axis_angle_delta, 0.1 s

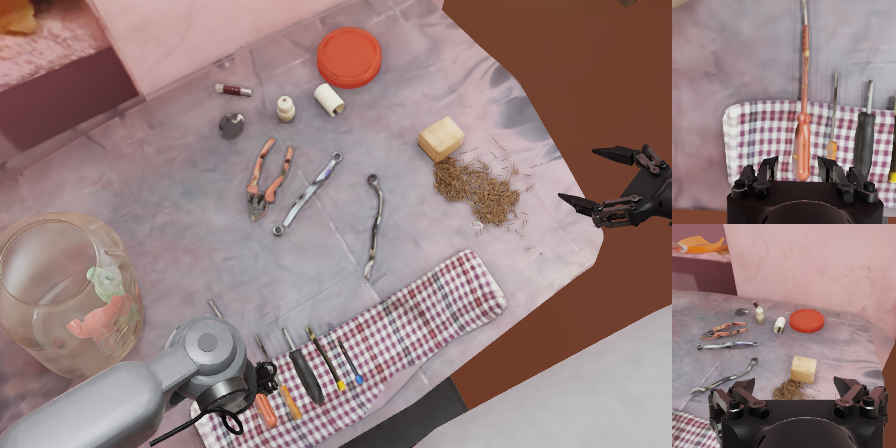R 301 -448 257, 75 33 -56, 40 -92 -1, 89. L 245 114 69, -9 0 -100, 5 -100 0, 47. Camera 124 30 1110, 29 -15 -95, -45 -89 0

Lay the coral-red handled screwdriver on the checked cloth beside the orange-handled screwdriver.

left position: 0.0 3.4 4.0; rotation: 0.00 -0.98 -0.19 2.5; gripper: 7.0
